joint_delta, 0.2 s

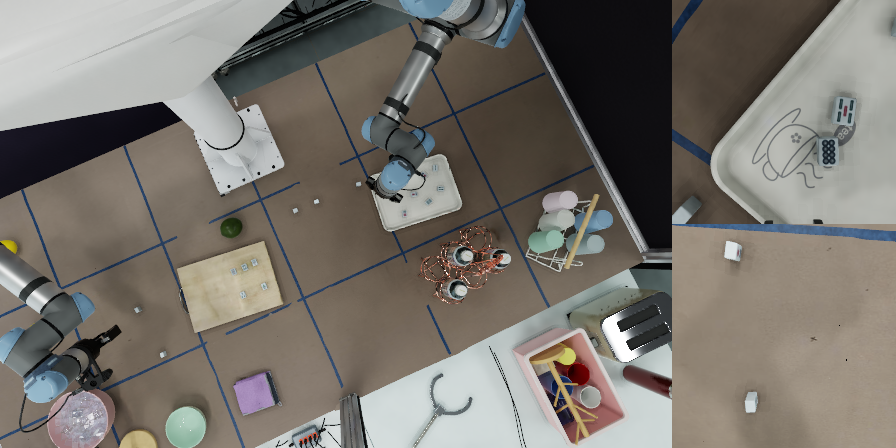R joints 68 -90 105 -103 135 15, 425 -621 146, -26 -2 -97, 7 -100 0, 88. L joints -38 -91 -109 -109 -117 174, 378 402 61, 0 0 -100, 84 55 0, 29. Camera 521 155 1396, -8 4 -100, 42 91 0

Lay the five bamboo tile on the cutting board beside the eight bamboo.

L460576512430475607500
